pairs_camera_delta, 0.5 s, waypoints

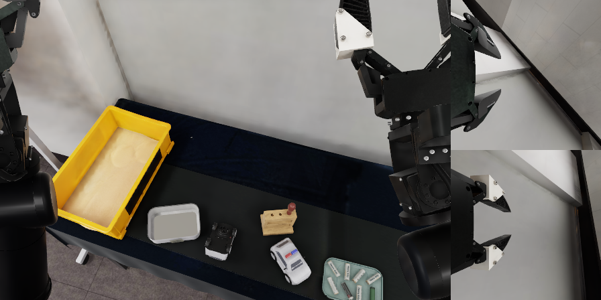R 217 -265 404, -6 -100 6, 97 -8 -24, 83. L -271 -227 270, -3 -89 -46, 90 -22 36, 83. Camera 1058, 0 -53 -84

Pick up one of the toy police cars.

R: position x=-92 y=+103 z=+255 rotation rx=-35.0 ry=-1.3 rz=-10.7 grip=-1
